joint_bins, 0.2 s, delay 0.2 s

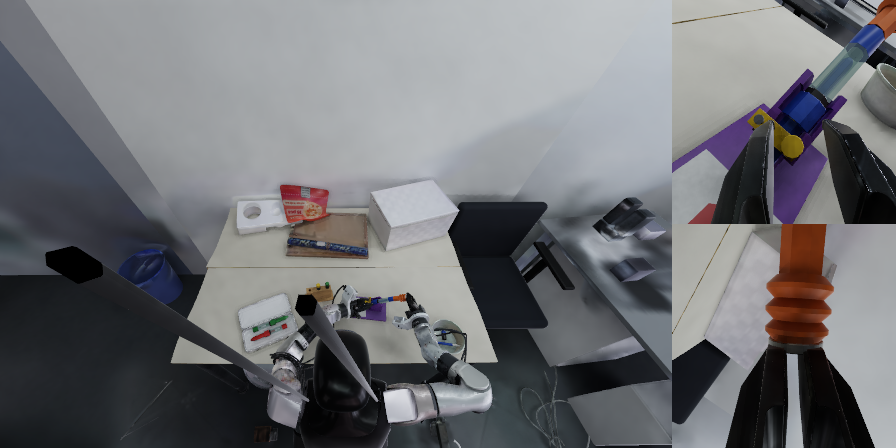R joints -23 -91 44 -24 -34 32 -7, 341 -252 152, 97 11 -23, 12 58 81, 3. L joints -56 16 -42 26 -58 20 -18, 345 -109 82, 37 -90 -23, -77 -44 46, 23. Camera -77 16 1019, 66 0 -75, 1 -100 0

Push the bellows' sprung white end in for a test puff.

134 113 124 129 143 120 116 7 137 146 131 107 122 134 126 242
